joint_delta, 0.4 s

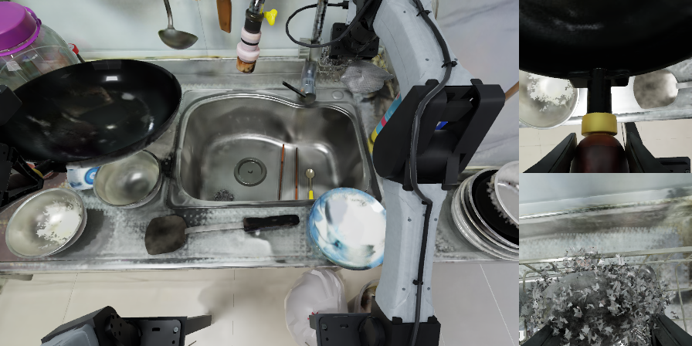R joints 0 143 144 -57 3 4, 611 -238 340, 57 -5 -82, -9 -100 0, 50. L joints 21 68 86 -90 5 25, 203 292 463, 33 3 -94, -7 -100 -5, 31. Camera 54 -16 754, 47 -1 -88, -2 -100 0

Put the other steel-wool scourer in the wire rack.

R520271273481456535512 L500500500500500500469
